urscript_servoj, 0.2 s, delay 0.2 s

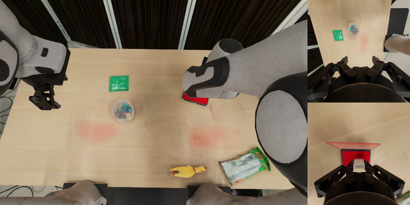R joints 6 15 -5 -144 4 159 -31, 465 -243 55, 0 0 -100, -28 -96 0, 33. L joints 1 -40 0 -153 1 112 46, 330 261 320, -2 1 -100, -100 0 2, 85. Camera 116 -22 793, 37 0 -93, 2 -100 1
servoj([0.1061, 0.2661, -0.0854, -2.5104, 0.0727, 2.7740, -0.5446]) # right
rq_move(157) # right
servoj([0.0189, -0.6989, 0.0043, -2.6655, 0.0166, 1.9497, 0.8038]) # left
rq_move(0) # left

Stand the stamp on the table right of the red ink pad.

servoj([0.0987, 0.2043, -0.1000, -2.5182, 0.0599, 2.7202, -0.5543]) # right
rq_move(255) # right
